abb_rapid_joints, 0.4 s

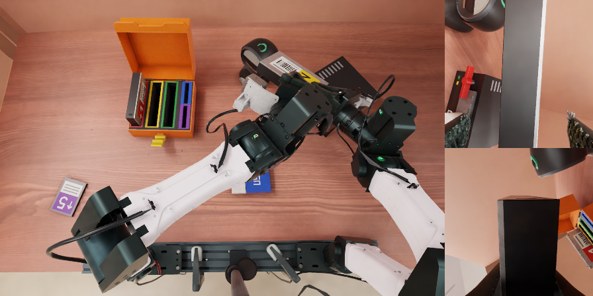R joints -5 75 33 30 -44 110, 375 -176 233, 78 61 -16, -41 29 -86, 27. L joints -55 103 83 -13 -33 -99, 366 -114 259, 85 -27 -46, 38 -30 88, 72. Camera 58 28 787, 31 1 -95, -1 -100 -2
T_ROB_R: MoveAbsJ [-5.2,74.9,32.6,29.6,-43.5,109.9], vmax, fine, tool0;
T_ROB_R: g_MoveTo 26.5;
T_ROB_L: MoveAbsJ [-55.5,102.9,83.0,-13.5,-33.0,-99.2], vmax, fine, tool0;
T_ROB_L: g_MoveTo 71.8;

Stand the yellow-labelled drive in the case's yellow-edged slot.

T_ROB_R: g_MoveTo 0.0;
T_ROB_L: MoveAbsJ [-54.2,105.4,84.4,-11.6,-31.3,-97.1], vmax, fine, tool0;
T_ROB_L: g_MoveTo 72.2;
